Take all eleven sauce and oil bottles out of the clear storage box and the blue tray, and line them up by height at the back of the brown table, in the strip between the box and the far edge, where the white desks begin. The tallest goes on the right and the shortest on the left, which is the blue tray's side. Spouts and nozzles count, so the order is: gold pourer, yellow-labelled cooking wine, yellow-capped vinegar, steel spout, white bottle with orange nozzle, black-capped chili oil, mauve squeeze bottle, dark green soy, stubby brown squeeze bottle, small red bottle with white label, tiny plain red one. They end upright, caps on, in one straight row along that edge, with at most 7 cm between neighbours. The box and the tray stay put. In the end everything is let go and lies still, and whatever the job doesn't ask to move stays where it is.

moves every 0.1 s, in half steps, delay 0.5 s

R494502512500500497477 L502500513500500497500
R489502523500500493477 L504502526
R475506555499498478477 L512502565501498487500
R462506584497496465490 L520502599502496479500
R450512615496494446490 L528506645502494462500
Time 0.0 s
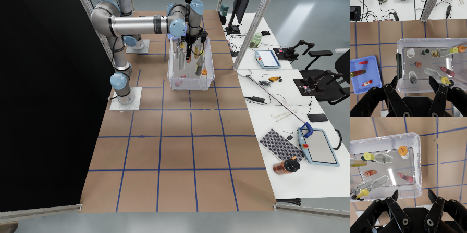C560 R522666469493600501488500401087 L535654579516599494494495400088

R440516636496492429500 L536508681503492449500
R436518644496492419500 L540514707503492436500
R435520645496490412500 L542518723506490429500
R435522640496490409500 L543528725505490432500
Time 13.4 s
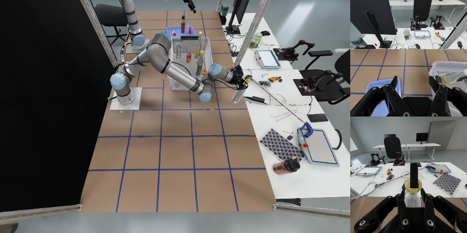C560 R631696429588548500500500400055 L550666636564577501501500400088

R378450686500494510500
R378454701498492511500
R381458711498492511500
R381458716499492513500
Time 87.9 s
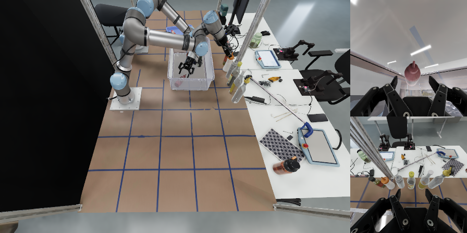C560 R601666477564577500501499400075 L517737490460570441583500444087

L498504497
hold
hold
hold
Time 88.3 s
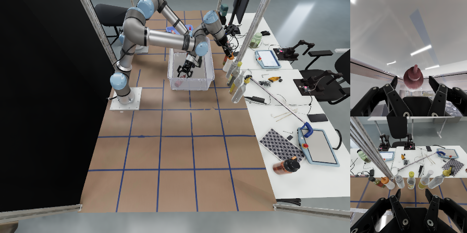C560 R601666477564577500501499400075 L514742486460570441583500444087

L500500500500500500460
L501498502500500500460
L501498502500500500460
hold
L501498502500500500460
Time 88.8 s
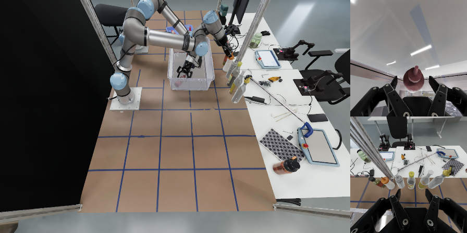C560 R601666477564577500501499400075 L513743486460570441583500444087

L501498502500500500460
L503498500500500500460
L503498500500500500460
L503498500500500500460
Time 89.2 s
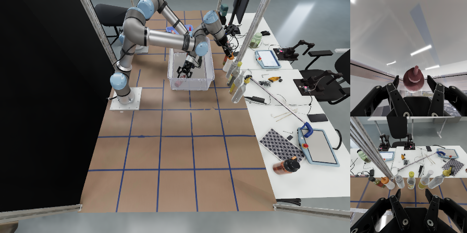C560 R601666477564577500501499400075 L513743486460570441583500444072

hold
hold
hold
hold
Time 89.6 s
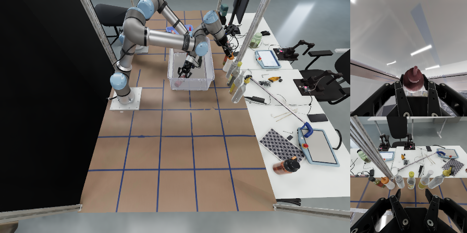C560 R601666477564577500501499400075 L513743486460570441583501444055

hold
L500488500
L500474500
L503436505
L507400507
L527356520499502496490
L542326534497504492490
L568312554493508487490
L591310572491510484490
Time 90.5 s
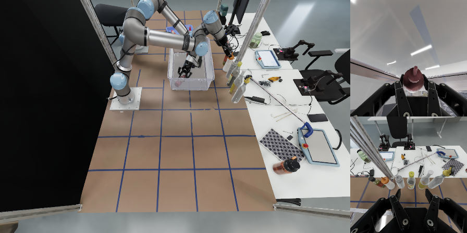C560 R601666477564577500501499400075 L514741486460570441583501444055

L615326592488516477490
L634342608483520470490
L651364621479526461490
L662382630476530453490
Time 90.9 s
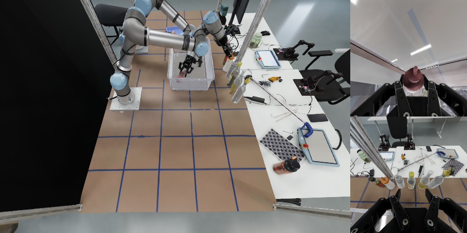C560 R601666477564577500501499400075 L516727488460571441582500443055

L671400636474536443490
L675416640472542434490
L679428643471550422490
L681434643470556413490
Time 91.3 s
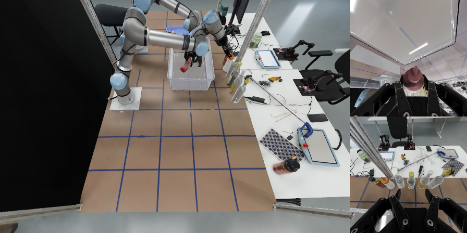C560 R601666477564577500501499400075 L530706498463571440579490439055

L683444645471562405490
L683452645473566397490
L681462643477568393490
L680468641481570388490
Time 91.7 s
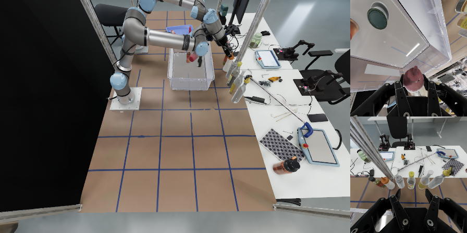C560 R601666477564577500501499400075 L550693514470572437564466431055

L678484638487572386490
L677496634492572385490
L674528626499574385490
L672556620503574384490
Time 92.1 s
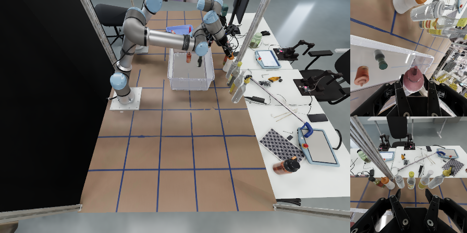C560 R601666477564577500501499400075 L572685531483573434527439426055

L663596604509574385490
L655630593513572387490
L637658571516568395490
L620676554519562403490
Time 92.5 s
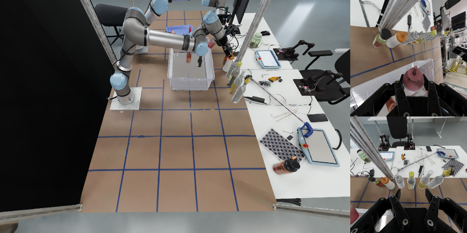C560 R601666477564577500501499400075 L594682547497573432474433430055

L594670536518550423490
L574662524516538440490
L549630514511524460490
L535602507507514475490
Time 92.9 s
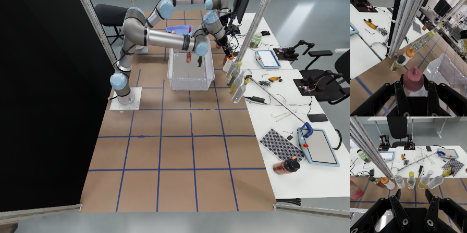C560 R601666477564577500501499400075 L614692560512572432428459444055

L521568505503508488490
L511544502501504494490
L506526501
L503512500
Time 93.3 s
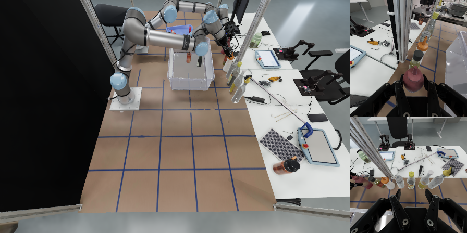C560 R601666477564577500501499400075 L626711565522571433408492461055

L502506499
L500504500
hold
hold
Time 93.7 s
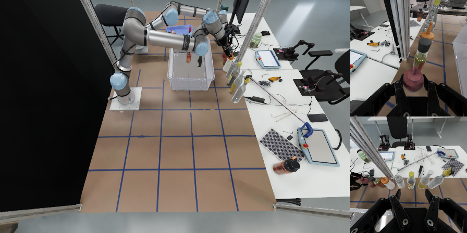C560 R601666477564577500501499400075 L630721566524571434406500465055

hold
hold
L500510500
L500516500
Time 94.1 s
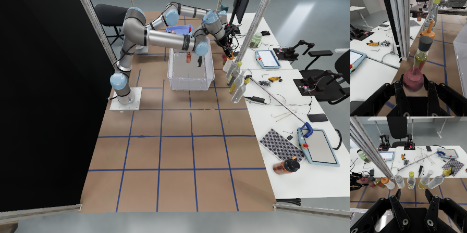C560 R601666477564577500501499400075 L630722566524571434406500465055

L500522500
L500526500
L500524500
L500520500
L500514500
L500508500
L500504500
hold
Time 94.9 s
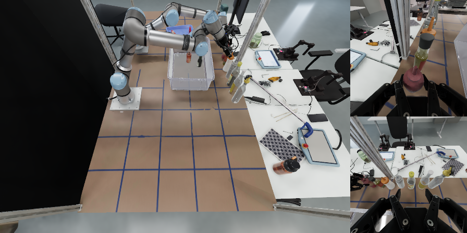C560 R601666477564577500501499400075 L630724566524571434406500465055

hold
L500504500
L500506500
L500506500
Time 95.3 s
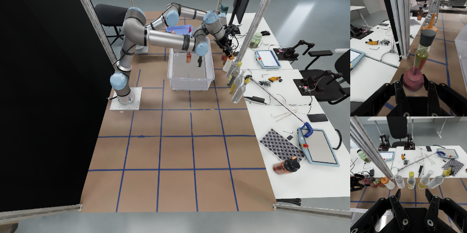C560 R601666477564577500501499400075 L630726566524571434406500465055

L500504500
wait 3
L500502500
L500506500
L500506500
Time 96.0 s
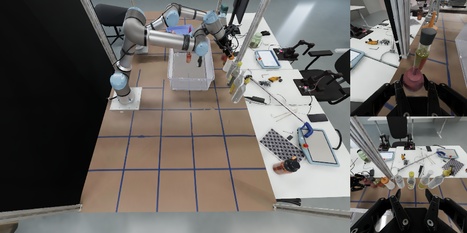C560 R601666477564577500501499400075 L630727566524571434406500465055

L500504500
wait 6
L498502501501500502521
L498502501501500502521
L498502501501500502521
L498502501501500502521
L500502500500500500521
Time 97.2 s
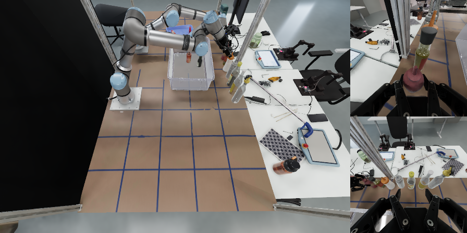C560 R601666477564577500501499400075 L630727566525571434406500465055

L500498497500500500507
hold
hold
L496488508
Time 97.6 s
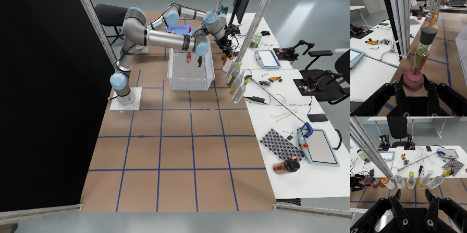C560 R601666477564577500501499400075 L630728566524571434406500465061

L493480517
L483454542
L478428565500496500500
L450406558500486500500
L424392542501476502500
L389382506502458503500
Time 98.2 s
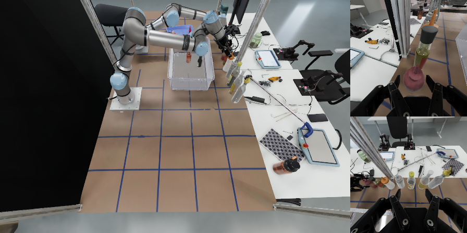C560 R601666477564577500501499400075 L629728566524571434406499465075

L359376475505442504500
L335376449506428505500
L320376427505416506500
L307384417505408506500
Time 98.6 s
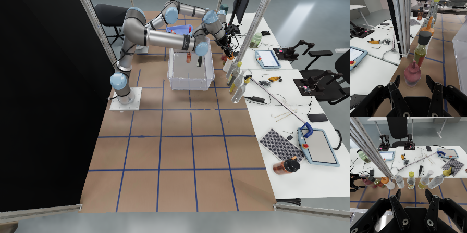C560 R601666477564577500501499400075 L626720573526571435407499463075

L302392413505402506500
L294406409505400506500
L290418410505398506500
L285440406505402504500
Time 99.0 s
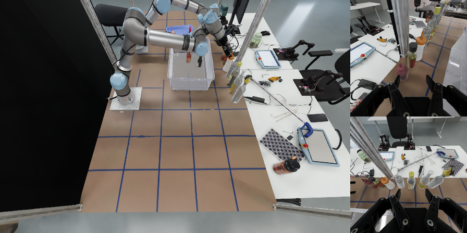C560 R601666477564577500501499400075 L610705569539574445419498441075

L282456405505406504500
L303494410504420502500
L324526419504430502500
L372558439503448500500
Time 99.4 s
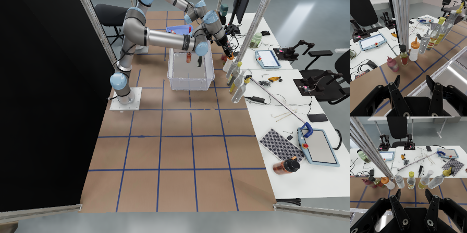C560 R601666477564577500501499400075 L589695560553576463445498417075

L414580456503462500500
L451578473500476500500
L477574485500486500500
L490554493500494500500
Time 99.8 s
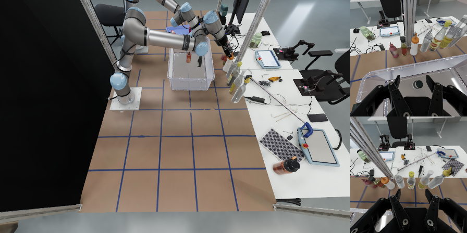C560 R601666477564577500501499400075 L562690547561579490484499401075

L495534496
L497520500
L497510500
L498506501
